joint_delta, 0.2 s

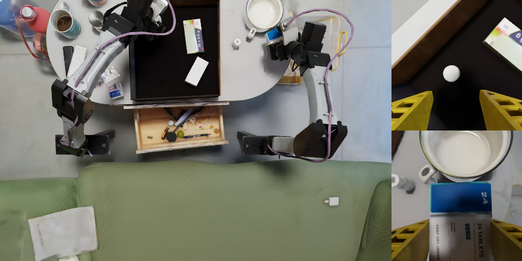R joints -5 96 70 -38 -13 -26, 398 -374 111, 44 20 -88, 41 -91 0, 62. L joints -31 127 114 -48 4 8, 460 88 118, 37 -31 -88, -64 -77 0, 54. Camera 151 2 1101, -8 -7 -99, 1 -100 7

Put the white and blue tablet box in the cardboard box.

R530476542436502514495 L515417411507524544506
